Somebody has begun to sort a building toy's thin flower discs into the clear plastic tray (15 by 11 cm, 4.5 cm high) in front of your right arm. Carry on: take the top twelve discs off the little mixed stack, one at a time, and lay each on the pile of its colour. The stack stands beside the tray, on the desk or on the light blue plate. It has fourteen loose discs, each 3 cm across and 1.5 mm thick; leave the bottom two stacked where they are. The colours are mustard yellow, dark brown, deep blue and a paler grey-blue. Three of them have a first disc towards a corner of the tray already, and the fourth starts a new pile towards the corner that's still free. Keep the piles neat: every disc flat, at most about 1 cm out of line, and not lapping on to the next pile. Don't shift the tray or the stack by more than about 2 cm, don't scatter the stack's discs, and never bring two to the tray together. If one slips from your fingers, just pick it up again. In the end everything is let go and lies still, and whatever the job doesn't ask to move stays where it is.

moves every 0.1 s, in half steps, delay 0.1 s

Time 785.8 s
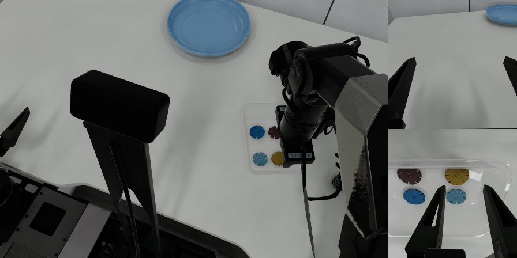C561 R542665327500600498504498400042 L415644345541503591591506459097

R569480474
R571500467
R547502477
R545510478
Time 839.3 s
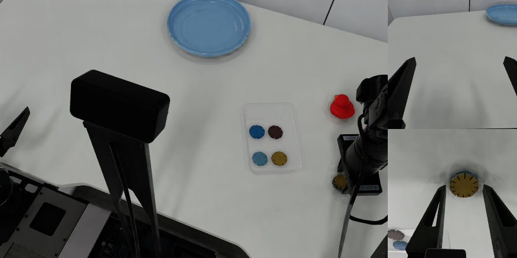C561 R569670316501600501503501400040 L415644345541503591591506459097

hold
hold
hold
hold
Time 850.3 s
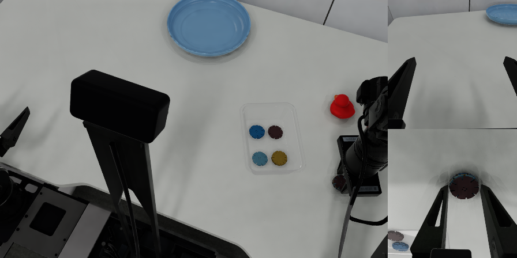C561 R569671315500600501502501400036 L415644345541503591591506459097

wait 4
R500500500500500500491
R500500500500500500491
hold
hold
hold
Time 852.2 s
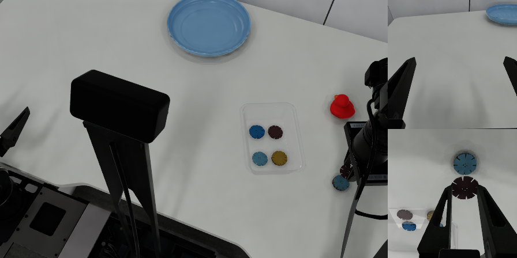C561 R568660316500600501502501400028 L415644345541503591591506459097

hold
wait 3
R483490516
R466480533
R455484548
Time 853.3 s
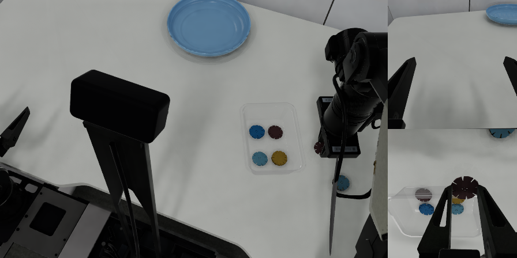C561 R556657327499600501502501400028 L415644345541503591591506459097

R455498544
R447500556
R464504538
R468520534
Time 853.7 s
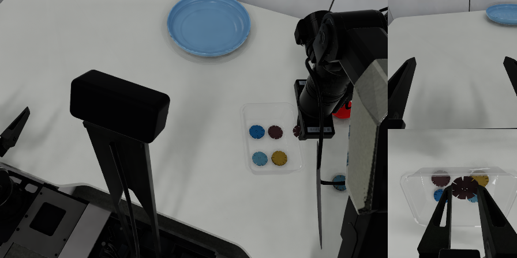C561 R549656335499600501501501400028 L415644345541503591591506459097

R468530532
R468532532
R477528524
R491526514
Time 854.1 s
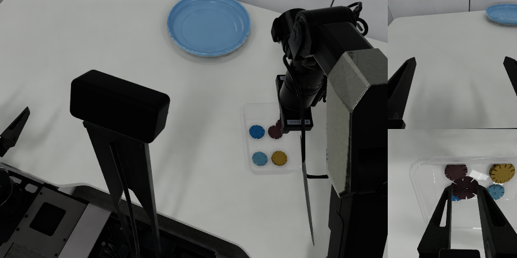C561 R542662341499600500502500400028 L415644345541503591591506459097

R497526508
R500524500
R499520498
R500518500
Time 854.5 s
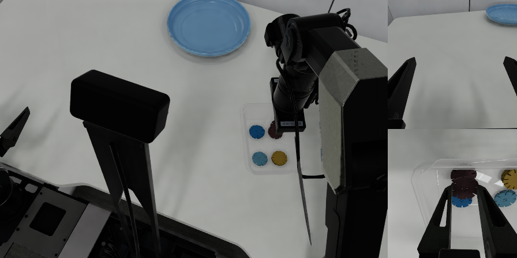C561 R541666343499600501502501400028 L415644345541503591591506459097

R500512500
R502512499
R503514501
R502512499
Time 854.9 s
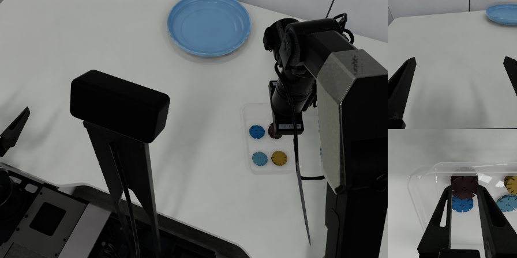C561 R540668343499600501502501400028 L415644345541503591591506459097

R502510499
R502508499
R502506499499500498514
R502504499499500498514
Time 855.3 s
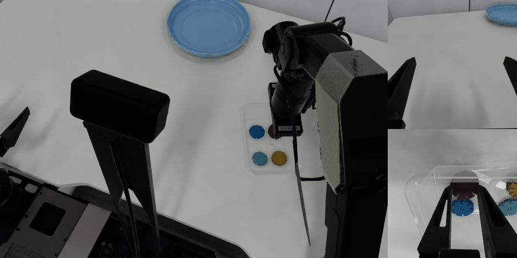C561 R540670343499600501502501400031 L415644345541503591591506459097

R500502500500500500507
hold
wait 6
R502476499
R504454499
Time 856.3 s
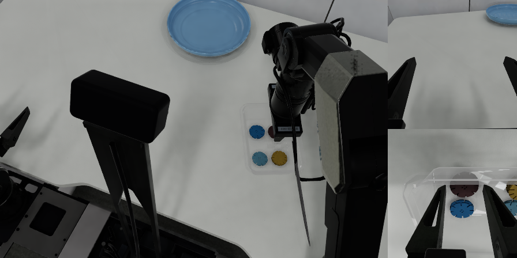C561 R540671343500600501502501400041 L415644345541503591591506459097

R520434486
R537422468
R551446456
R556478452
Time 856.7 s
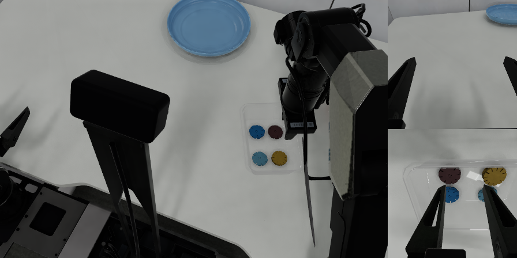C561 R545659338500600500503500400041 L415644345541503591591506459097

R558500445
R537502464
R537500464
R545500456
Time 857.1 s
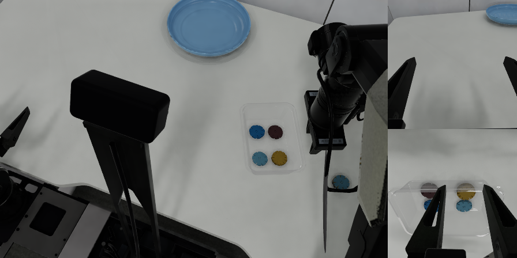C561 R554658330500600500503500400041 L415644345541503591591506459097

R557500443
R536498466
R531516470
R532530468
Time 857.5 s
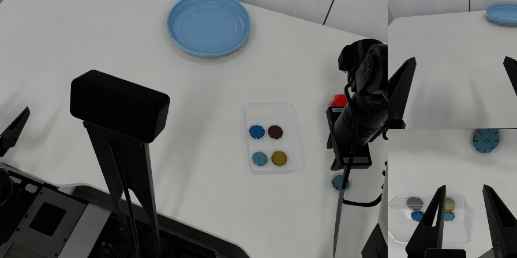C561 R562658322500600501503501400041 L415644345541503591591506459097

R534534461
R526522473
R517520483
R513522489
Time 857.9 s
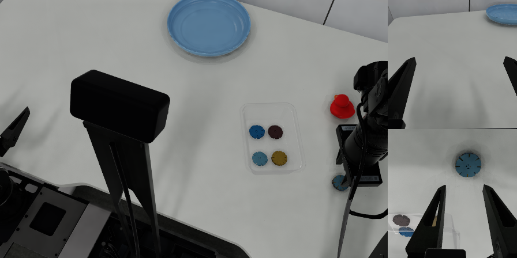C561 R567665317500600500503500400041 L415644345541503591591506459097

R509522490
R508518493
R506514493
R504512499
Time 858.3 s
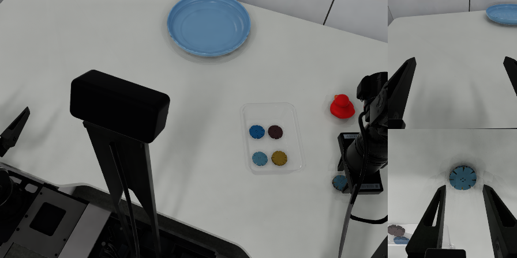C561 R568668315500600500502500400041 L415644345541503591591506459097

R503514501
R501512504
R503510501
R503508501
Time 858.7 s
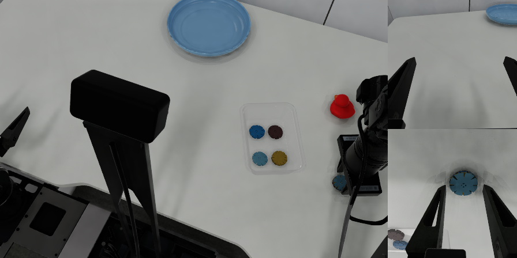C561 R569670316500600501502501400041 L415644345541503591591506459097

R503506501498498501495
R500502500500498500495
hold
hold
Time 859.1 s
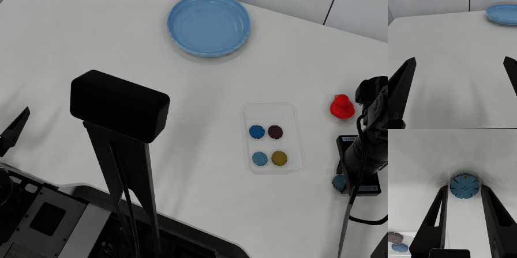C561 R569671316500600501503501400037 L415644345541503591591506459097

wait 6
R500500500500500500490
R500500500500500500490
R500500500500500500495
hold
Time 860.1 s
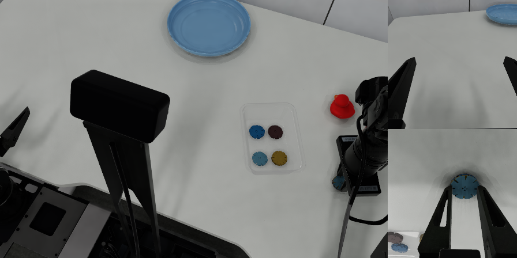C561 R569671316500600501503501400028 L415644345541503591591506459097

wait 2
R500492500
R500482500
R496450501
R492422507
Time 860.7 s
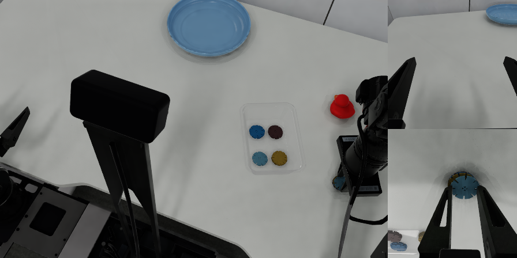C561 R569669315500600499503499400028 L415644345541503591591506459097

R496442510
R497478508
R497496499
hold
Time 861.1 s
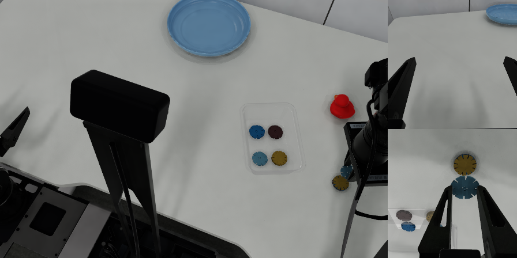C561 R568660316500600502503502400028 L415644345541503591591506459097

hold
R475490508
R454482514
R436484523
R431490526
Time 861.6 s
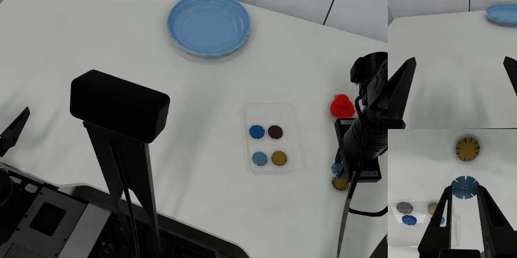C561 R562658317500600501502501400028 L415644345541503591591506459097

R429494526
R451496517
R451498517
R439500520
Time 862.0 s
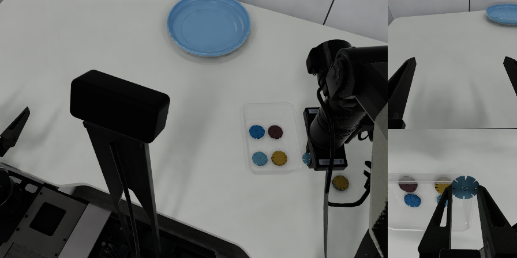C561 R550657322500600501502501400028 L415644345541503591591506459097

R426500525
R449500518
R457516515
R457528515
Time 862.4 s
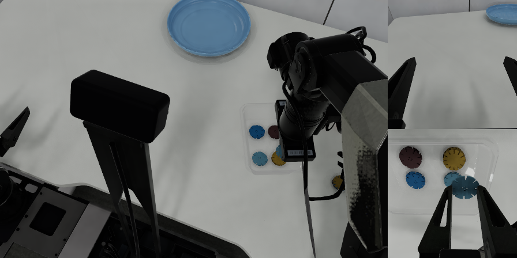C561 R539658325499600501503501400028 L415644345541503591591506459097

R455534516
R468526511
R484526504
R494526502
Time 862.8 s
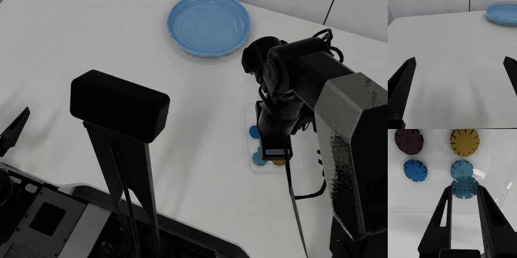C561 R532663328499600501503501400028 L415644345541503591591506459097

R499526498
R500522500
R500520500
R500514500
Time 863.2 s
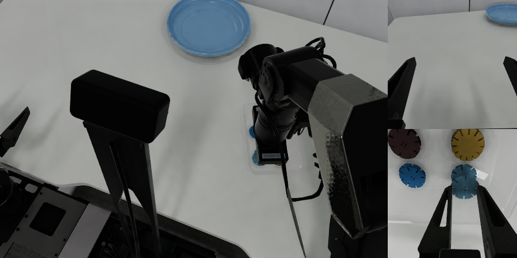C561 R531667328499600501503501400028 L415644345541503591591506459097

R500514500
R498514501
R500512500
R500510500
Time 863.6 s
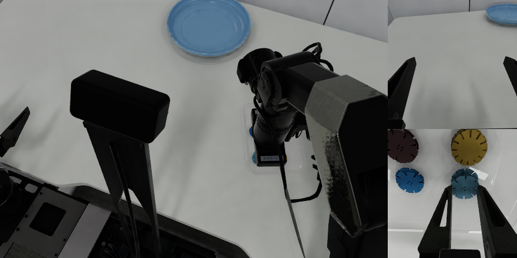C561 R531669328499600501503501400028 L415644345541503591591506459097

R500508500
R500506500499500498514
R500502500500500500514
R501502502500502500508
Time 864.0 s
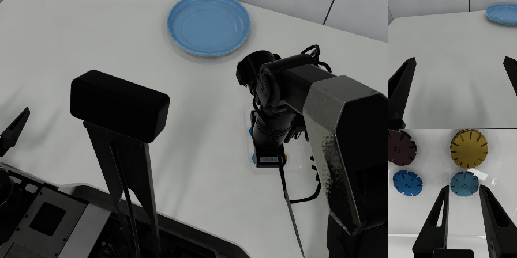C561 R531671328500600501503501400037 L415644345541503591591506459097

R501500502
hold
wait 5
R502478499
R504454499
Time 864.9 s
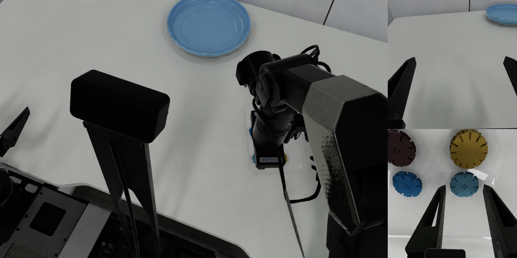C561 R531670328500600500503500400041 L415644345541503591591506459097

R526432494
R546420486
R565448480
R572480480
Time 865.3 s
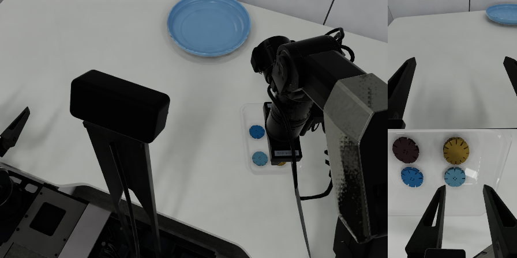C561 R537659326500600500503500400041 L415644345541503591591506459097

R575498472
R547502483
R546500481
R558500479
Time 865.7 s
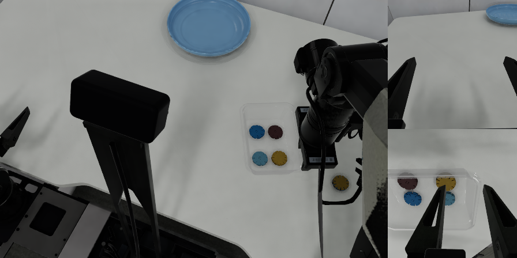C561 R549658322500600500503500400041 L415644345541503591591506459097

R573500473
R547500483
R539516484
R541530484
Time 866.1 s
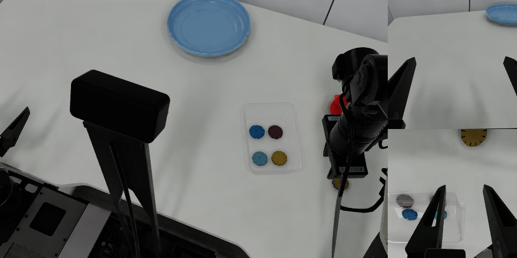C561 R560659318500600500503500400041 L415644345541503591591506459097

R544534480
R531524486
R520522490
R515522494
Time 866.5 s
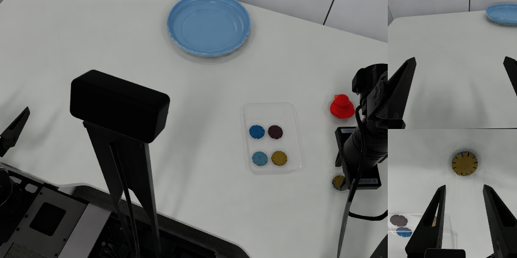C561 R566665316500600500502500400041 L415644345541503591591506459097

R510522494
R509518494
R507516495
R504514499
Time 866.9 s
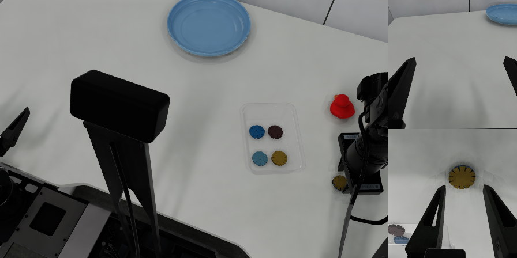C561 R568668315501600501502501400041 L415644345541503591591506459097

R503516501
R501512502
R501510502
R501508502
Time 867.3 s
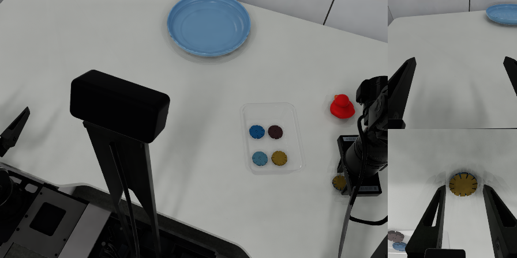C561 R569671315501600501502501400041 L415644345541503591591506459097

R500506500500498500494
R500502500498498501494
hold
hold
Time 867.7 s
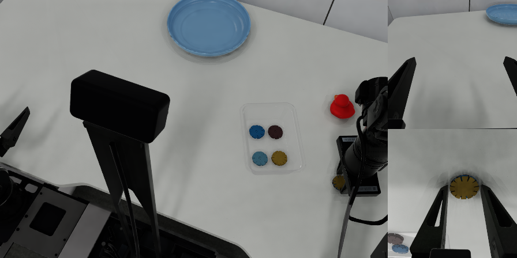C561 R569672316500600501502501400037 L415644345541503591591506459097

hold
hold
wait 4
R500500500500500500491
R500500500500500500491
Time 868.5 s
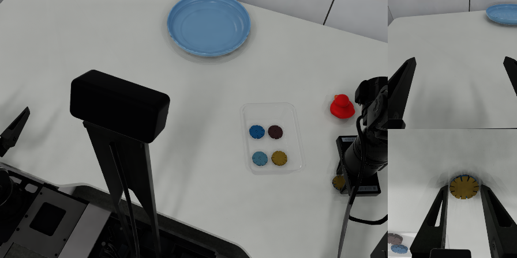C561 R569672316500600500503500400036 L415644345541503591591506459097

R500500500500500500495
hold
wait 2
R500492500
R500482500
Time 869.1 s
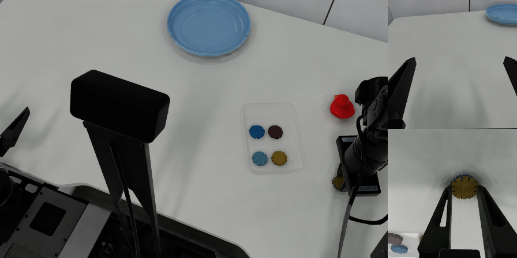C561 R569672315500600500503500400028 L415644345541503591591506459097

R496452501
R491426506
R493444509
R497478508
